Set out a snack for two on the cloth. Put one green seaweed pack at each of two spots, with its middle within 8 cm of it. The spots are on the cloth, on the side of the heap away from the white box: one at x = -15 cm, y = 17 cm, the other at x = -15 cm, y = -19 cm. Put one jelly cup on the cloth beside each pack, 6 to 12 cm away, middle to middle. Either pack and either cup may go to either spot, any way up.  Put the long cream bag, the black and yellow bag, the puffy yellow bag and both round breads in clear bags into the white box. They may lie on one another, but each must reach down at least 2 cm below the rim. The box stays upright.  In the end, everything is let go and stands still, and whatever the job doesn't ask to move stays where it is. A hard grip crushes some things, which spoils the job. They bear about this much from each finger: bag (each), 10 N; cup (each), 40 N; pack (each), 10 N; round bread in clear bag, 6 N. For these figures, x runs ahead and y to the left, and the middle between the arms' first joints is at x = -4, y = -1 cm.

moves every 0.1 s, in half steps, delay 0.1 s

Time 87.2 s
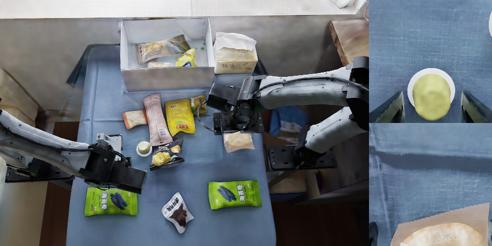C568 R542712331499600501600501505098 L454710300497597525599500511052

R519522494495500491500
R515518494497500494500
R509510495
R509510495
R509510495
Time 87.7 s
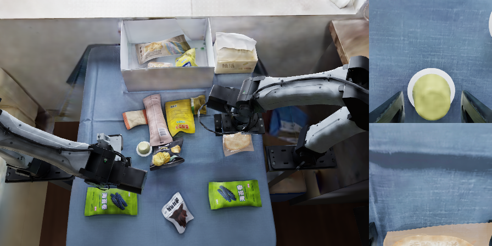C568 R544714331501600500600499505098 L454710300497597525599500511052

R510510497
R510510497
R510510497
R510510497
R510510497
R509510495
R509510495
R510506497498500496495 L516490496499500494500
R510502497498500496495 L533480492497500490500
R512502497498500496495 L531456492495512493500
R510502497498500496495 L527434493494524497500
R508502497498500496495 L520420500491552507500
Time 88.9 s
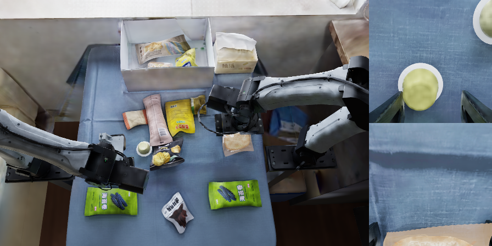C568 R544714331501600500600499505091 L456707299499597525600498509052

R508502497498500496495 L524410501485576510500
R508502497498500496495 L533416506479594510500
R508502497498500498495 L533428510477606513500
R508502497500500498495 L534440512477614513500
R506502497500500498495 L536448514477618513500
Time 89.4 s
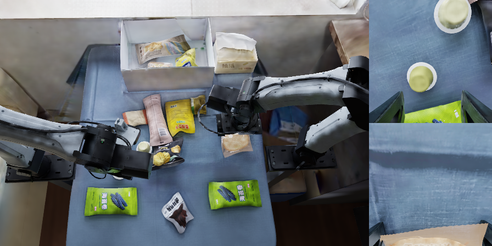C568 R544714331501600500600499505083 L461693302499598518593507464052

R506502497500500498495 L541454519477618511500
R506502497500500498495 L545460523477616511500
R506502497500500498495 L541466521479608508500
R506502499500500498495 L538468518480600504500
R506502499500500498509 L534472512482584502500
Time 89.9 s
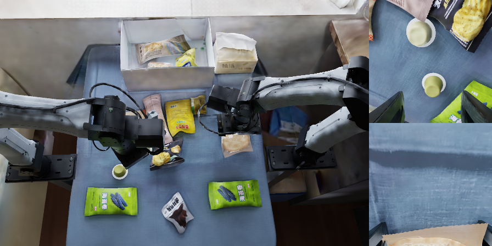C568 R544714330501600500600499505079 L469685309499600507546506412052

R506502499 L529474511484572500500
R506502499 L521482504488550499500
R504502500 L512486499490530497500
R504502500 L507490495492516497500
R504502500 L506492497492508497500
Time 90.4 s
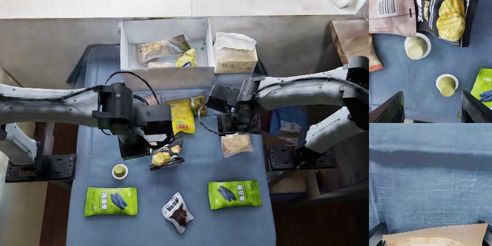C568 R544714330501600500600499505079 L472683310499600503519503402052

R489490505502500504500 L506490497492504497500
R471480511503500508500 L506490497494502497500
R483456508502500504500 L506492497494502497500
R491432505500500500500 L504496498
R481424508503500508500
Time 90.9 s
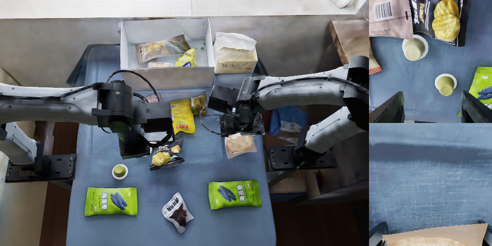C568 R548712329508600497600492505079 L473682310500600500517501401052

R463424514508500519500
R458442517508500521500
R458460517508500519500
R458468517508500519500
R460470517508500517500
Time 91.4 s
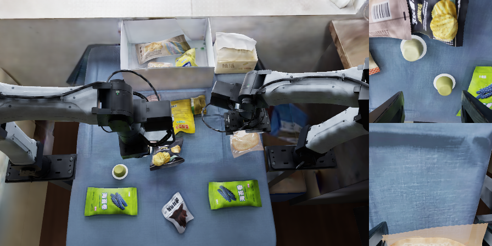C568 R549706328510599496599490505079 L473682310500600499516499401052

R460470517508500517500
R460470517508500517500
R467476514506500515500
R479486508503500510500
R488494503
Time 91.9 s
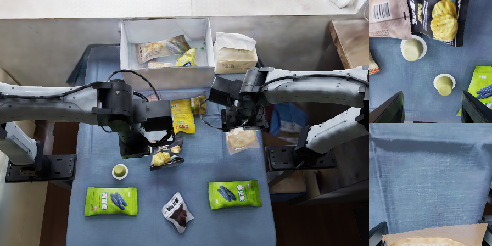C568 R546703330505600498600496505079 L473682310500600499517499401052

R492496503
R496498500
hold
hold
hold
R491478507500500502500 L500498500502500500540
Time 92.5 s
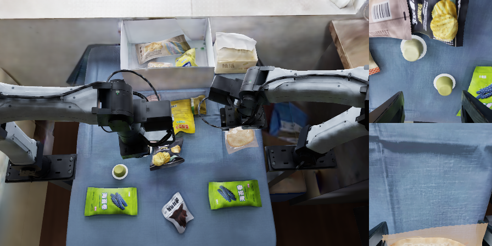C568 R545702330503600499600497505079 L473682310500600499517499401052

R484456516502500504500 L500498500502500500540
R459434543503500506500 L500498500500500500524
R441428567502500504500 L500500500500500500507
R418434594507500507500 L520502502
R409446603509500511500 L539504506
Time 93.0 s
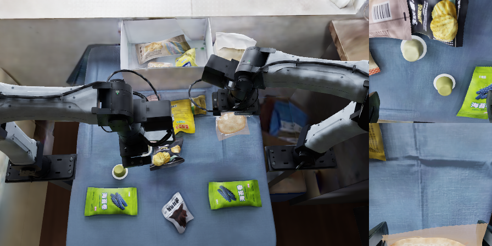C568 R535689338496600502600504503079 L473682310500600499517499401097

R406454610511500511500 L572512510
R404460614511500509500 L590522514
R403466616509500507500 L601532517
R403472616507500505500 L601536517
R399476616507500507500 L578548513
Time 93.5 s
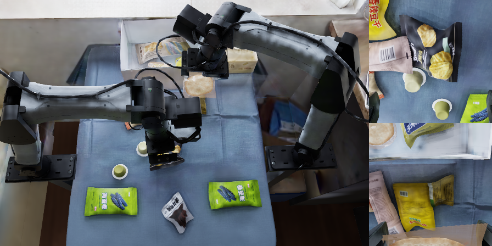C568 R509675365483598512599517501079 L493684312501600499517499401097

R395482617507500509500 L558558511
R391496617512502517500 L529558507
R389510618517502524500 L515554504
R401558598512502521500 L502538504
R409596583510502517500 L490532501501502506500
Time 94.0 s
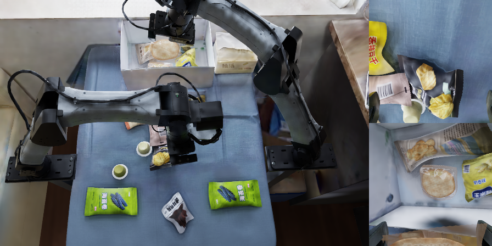C568 R487670388469592523595531501079 L501691313502600499517499402097

R450638536498500500500 L490526501501502506500
R484660498486500487500 L490524501499502506500
R511660475484500482500 L490522501501502506500
R511632471488500487500 L490520501501500506500
R513596470491500491500 L492516501
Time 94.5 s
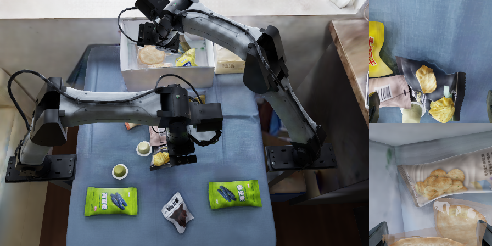C568 R478694396466591526594535501079 L501693313501600499517499401097

R509560473493500495500 L496512502
R503528477 L498510502
R503514477 L498506502
R503510477 L498506502
R503510477 L498504502
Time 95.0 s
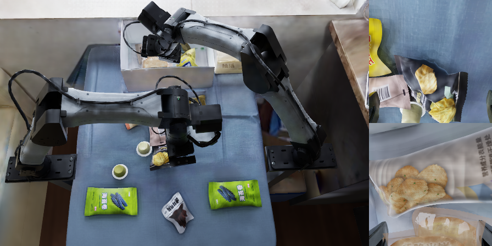C568 R479703395468592524594533500079 L500695313500600499517500401097

R503510477
R503510477
R502508482
R499504488
R499502492
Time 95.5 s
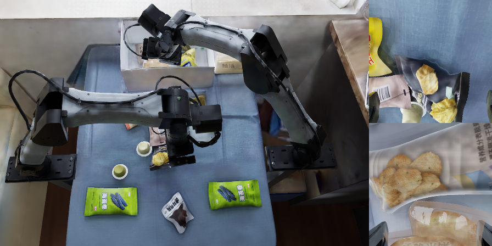C568 R480704393469592523595532500079 L500695314499600500517500401097

R499500494
hold
hold
hold
hold
R500498502500500502516 L498522500
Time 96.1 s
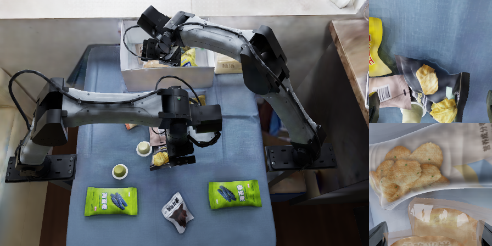C568 R480705392469592523595531500079 L500695314499600500517500401097

R500498502500500502516 L498544502498502500500
R498496502500500502508 L492558503
R498494504 L490562503
R498494504 L492558499
R498494504 L492554497
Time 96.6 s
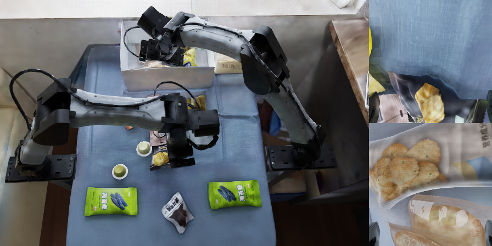C568 R480705392469593522595531500094 L499707315500600500517500401097

R498494504 L496542496
R498494504 L498532496
R498494504 L499512492475502497500
R498494504 L501496488453502491500
R498496502 L501490488455502493500
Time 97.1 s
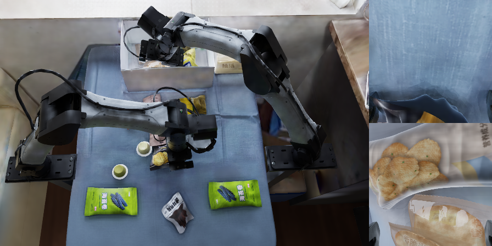C568 R480705392469593522595531500094 L499713315500600496517496402097

R498496502 L500494486469504496500
R498496502 L500500484482506498500
R498496502 L498502484488506499500
R498496502 L500504486490504499500
R498496502 L500504486490504499500
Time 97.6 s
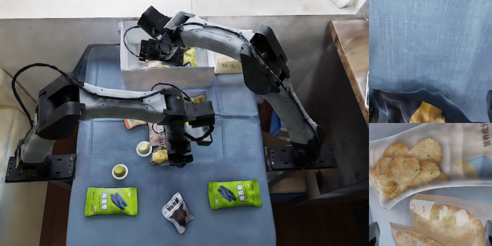C568 R480705392469593522595532500094 L499712315503599484517483403097

L500504486490504499500
L500504486490504499500
L500504486490504499500
L500504486490504499500
L500504486490504499500
L500504486490504499500
L500504486490504499500
L498504486490504499500
L500504486490504499500
R493484507504500504500 L498504484490504499495
R483468514507500509500 L500502486492504499495
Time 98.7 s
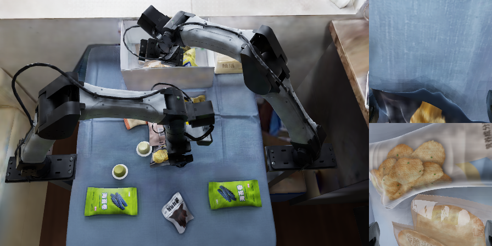C568 R479704392469592522595532500094 L499711315503599483517483403097

R485438512507496505500 L498502484492504501495
R494418505506490499500 L498502484492502501495
R531406488507476489500 L500502484492502501495
R563414473508464481500 L500502486492502501495
R598436456509448473500 L500502486494502501495
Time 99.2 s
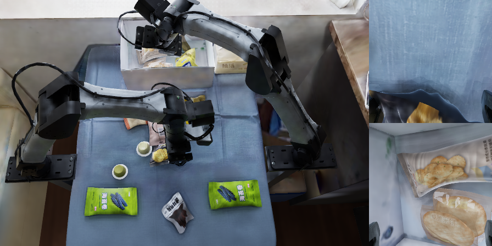C568 R481687391468592523595531508094 L499712315503598482516482403087

R614448455513440472500 L500502486494502501495
R633480448510424463500 L498502486494502501495
R638508444509410453500 L501502488494500501495
R644528439504402451500 L501502488494500501495
R649534434503402453500 L501502488494500501508
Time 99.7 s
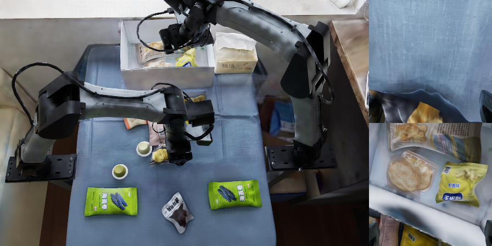C568 R506674381476595519586512550094 L499712315503598482516481403085

R655532432499404460500 L501502490
R655530430498406464500 L501502492
R651532430494400464500 L501502492
R647536429492394463500 L501502492
R634540436488394465500 L501498478
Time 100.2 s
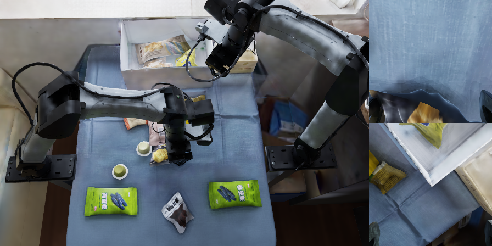C568 R534674369488599511552497586094 L499712315503598481516481403085

R622540442486398469500 L504496463
R613544447485422476500 L517484470497500494500
R610546445488446481500 L531472472499500490500
R593554453488462485500 L520452478500500496500
R578558459486468485500 L507432487502498502500
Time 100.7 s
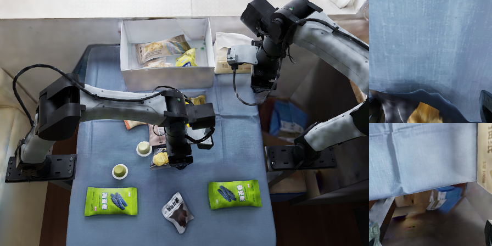C568 R557677359495600506507495600094 L500711311503597478515478404085

R549552470484476486500 L504426496504496500500
R528542481486484487500 L508432499507496493500
R515530488489490491500 L510448503509496489500
R513528490489494491500 L513454505511496489500
R513528488489496493500 L515454506511496487500
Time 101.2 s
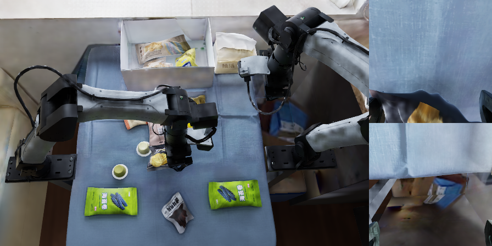C568 R564680355498600503496497600094 L498706309498597475516476404085

R513528488489498493500 L515454506511498487500
R509522491491498493500 L515454506511498487500
R506514495493498495500 L515454506511498487500
R504510498496500496500 L515456508511498489500
R502508498 L513464511509498491500
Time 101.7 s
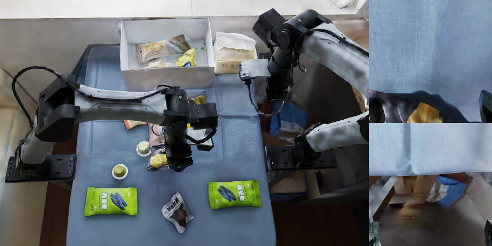C568 R565683354501600500495500600094 L499704309500597476516477404085

R500504500 L507482509506498495500
L499498506
L496504502
L496504502
L498504500
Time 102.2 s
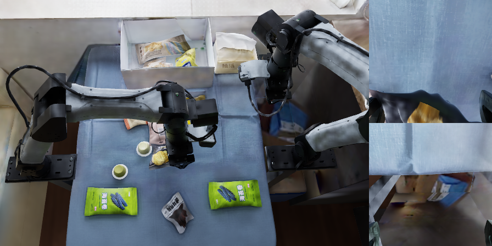C568 R565684354501600499495501600094 L500700310504598480516479404085

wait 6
R500500500500500500495 L498480504
R500500500500500500495 L499456508502498498500
R500500500500500500495 L502422534503498494500
R500500500500500500495 L499398559505496491500
R500500500500500500495 L496392603508494485500
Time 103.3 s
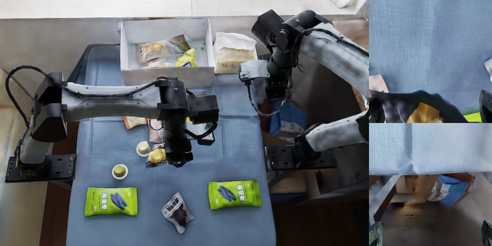C568 R565684354501600499495501600087 L498690311500598479518479404085

R500500500500500500495 L492402638510494481500
R500500500500500500495 L482424659513496476500
R500500500500500500495 L479438666517496474500
R481500492498496502495 L475454664519500476500
R460502483498494502495 L473456664521500475500
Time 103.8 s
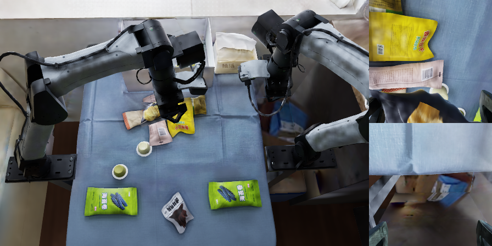C568 R565684354501600499495501600079 L495677339513598485525482405085

R424504469498488504495 L473460664523502475500
R394502458497486506495 L475466668525502475500
R371500450495486511495 L475482670526500477500
R353494447496486515495 L475502670524500483500
R344492442496486517495 L474542662515500494500
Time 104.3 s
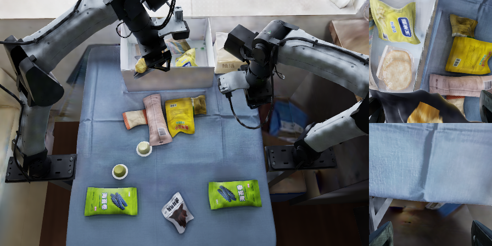C568 R549687347502600498482503598069 L488666374531595503530493405085

R344492438494486517495 L478568654508502499500
R344492436494486515495 L486604602497504506500
R345492433494484515495 L490628552487506512500
R343494432492480517495 L500622504482508514500
R345496431492476519495 L502618480478508517500
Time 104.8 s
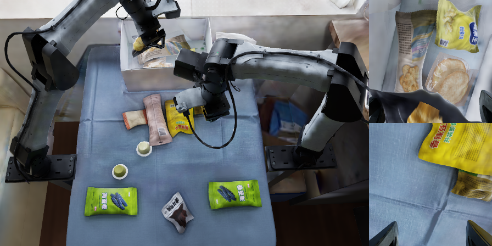C568 R515689335495600496466502594059 L483680397530595507533497406085

R347498431492470519495 L503604475478506515500
R349500429492464521500 L503590477480506514500
R361504431494472517500 L508568481485506510500
R374508434493480513500 L508548485489506505500
R397514443495486509500 L507532489492504503500
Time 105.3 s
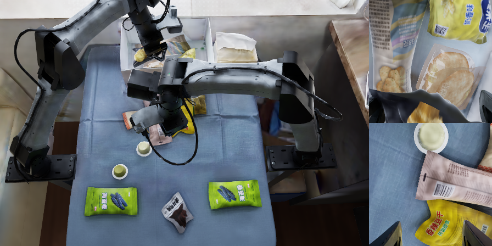C568 R487692326486599493452500588055 L483691395523597499533491406085

R416520449495490507500 L505528491494504503500
R447526460496492502500 L505528491494504503500
R470530467496494502500 L505528491494504503500
R485516476496496502500 L505528491494504503500
R490504479496498502500 L503524494494502503500
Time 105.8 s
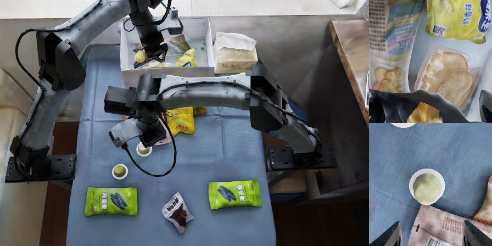C568 R474698321483598492447498585055 L483693394522597498532491406085

R499504478 L502516496
R499504478 L500506498
R499504478496496498500 L500500498
R499504478496496498500
R500504480
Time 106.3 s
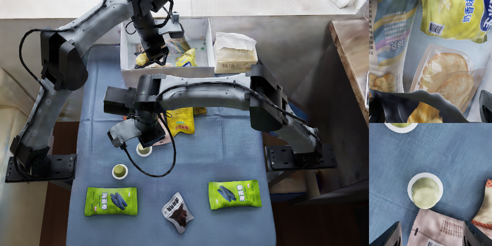C568 R474698320483598491447498585055 L483695393521598495532489406085

R500504486 L500494502
R499504494 L500494502
L502494502
L502496502
L502494502
